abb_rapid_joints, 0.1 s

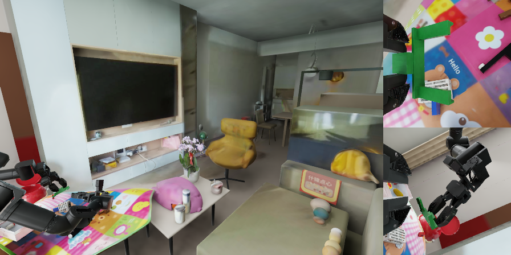R joints -43 -34 53 -73 -59 13 72, 439 1 243, -17 99 1, 89 16 -43, 20. L joints -42 62 -51 -120 -38 17 -75, 487 255 196, 40 -3 -91, -76 55 -35, 32. Camera -243 -1218 1021, 89 39 -24, 41 -91 0
T_ROB_R: MoveAbsJ [-43.1,-34.3,53.1,-72.7,-59.3,12.9,71.6], vmax, fine, tool0;
T_ROB_R: g_MoveTo 20.3;
T_ROB_L: MoveAbsJ [-41.6,62.1,-51.4,-119.5,-37.5,16.9,-74.9], vmax, fine, tool0;
T_ROB_L: g_MoveTo 31.8;

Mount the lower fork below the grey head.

T_ROB_R: MoveAbsJ [-43.1,-32.3,52.7,-72.2,-62.7,15.8,71.6], vmax, fine, tool0;
T_ROB_R: g_MoveTo 19.4;
T_ROB_L: MoveAbsJ [-41.6,63.6,-48.8,-122.7,-32.0,14.6,-73.4], vmax, fine, tool0;
T_ROB_L: g_MoveTo 0.0;
